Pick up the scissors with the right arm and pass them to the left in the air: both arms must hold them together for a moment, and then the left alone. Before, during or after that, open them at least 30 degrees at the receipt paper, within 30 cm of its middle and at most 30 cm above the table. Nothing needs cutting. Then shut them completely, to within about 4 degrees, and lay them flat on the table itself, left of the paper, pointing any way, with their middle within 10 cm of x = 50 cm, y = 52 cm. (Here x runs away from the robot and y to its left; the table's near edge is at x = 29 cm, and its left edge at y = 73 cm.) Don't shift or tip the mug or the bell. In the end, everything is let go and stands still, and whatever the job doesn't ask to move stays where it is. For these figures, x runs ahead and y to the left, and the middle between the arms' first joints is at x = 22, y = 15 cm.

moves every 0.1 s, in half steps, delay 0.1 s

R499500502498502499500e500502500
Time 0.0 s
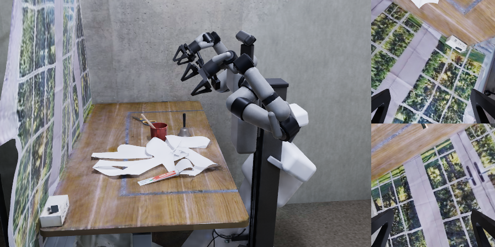C519 R488598748421561492480462410089e574628795 L502598623421561490543542420089e594630596

R493498508492504499500e501504498
R485496516485508501500e501510496
R477494528476514502500e504516495
R471488538467520502500e505520493
R464488549460522504500e504526491
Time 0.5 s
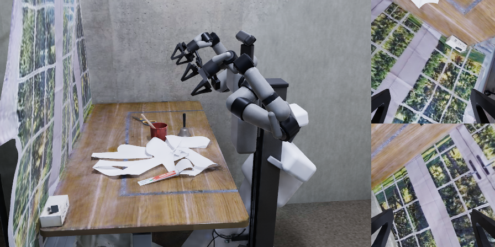C519 R485597752420560491473451417089e574631794 L502598623421561490543542420089e594630596

R460488560453526506500e504532489
R457488574448532508500e503536486
R455490585443534510500e502538484
R454496598440536511500e499542480
R456504610437540513500e496546477
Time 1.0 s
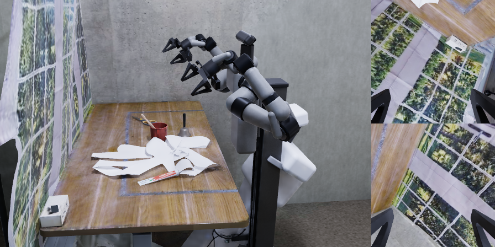C519 R475595769415551488459421455089e575639791 L502598623421561490543542420089e594630596

R458516617435544514500e495548474
R462530622433546513500e492548471
R467546626434548511500e487550467
R471562626436550512500e482550463
R474578619436552512500e481550461
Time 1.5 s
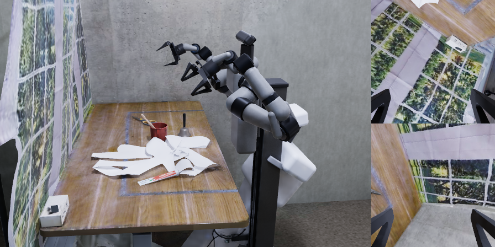C519 R465603799408538498462410522089e573650784 L502598623421561490543542420089e594630596

R480596610436552510500e476550457
R485610595438550506500e472548455
R490622577441550503500e469544452
R491628557445548498500e467540451
R494632534448546495500e464536450
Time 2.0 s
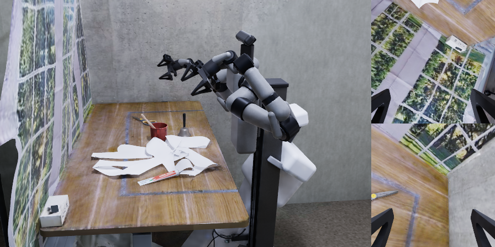C519 R461631823410540519489438577089e567662773 L502598623421561490543542420089e594630596

R495630513451544494500e462534449
R495628492454540491500e462530447
R497622475457536490500e462524449
R495610462460532487500e463520452
R497598452465528485500e462516453
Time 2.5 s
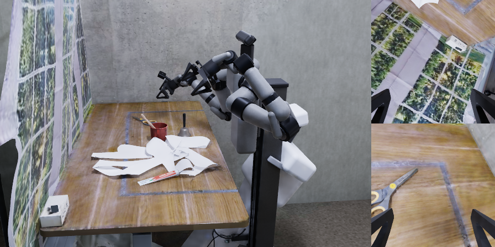C519 R461664823423557529517475595089e558669761 L502598623421561490543542420089e594630596

R495582445471524487500e466512455
R497568441475522488500e469510458
R499558442477518487500e473506464
R498544448481514488500e475504471
R499532459486510491500e479502477
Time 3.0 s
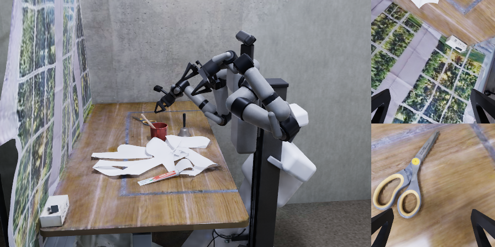C519 R461683808437573526533496594089e551672751 L502598623421561490543542420089e594630596

R499524468490506492500e486502482
R499514480496504494500e491500490
R497506490e495500496
R497502497
R497502497
